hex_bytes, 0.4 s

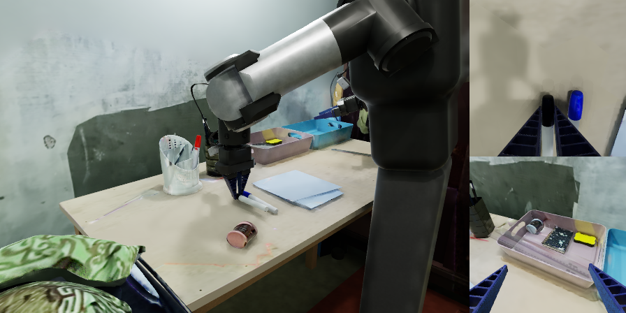R 313 262 1269, -87 32 37, 40 3 92, 103. L 1 416 899, 0 100 0, 80 0 60, 17. Camera 435, 0 32 95, 100 1 0

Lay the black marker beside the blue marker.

8008008008008008000007F480E8227F77F77F2FFF
